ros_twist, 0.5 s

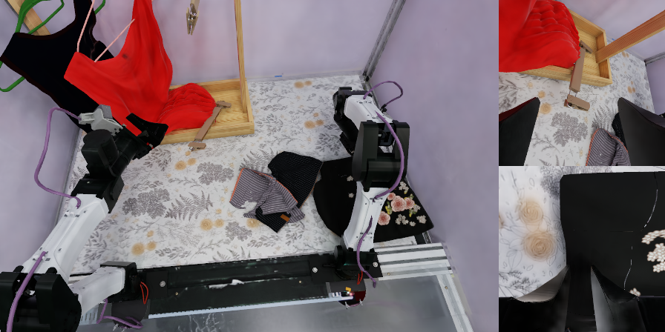R 351 -419 48, -12 -56 -82, -95 -16 26, 24. L 374 208 225, 93 -26 -26, -3 -77 63, 86. Camera -131 -41 898, 48 -2 -88, -8 -100 -2

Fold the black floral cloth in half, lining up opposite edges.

right_twist: {linear: {x: 0.005, y: 0.003, z: 0.000}, angular: {x: 0.00, y: -0.02, z: 0.01}}
right_gripper: {position: 0.000}
left_twist: {linear: {x: 0.000, y: 0.000, z: 0.000}, angular: {x: 0.00, y: 0.00, z: 0.00}}
left_gripper: {position: 0.086}
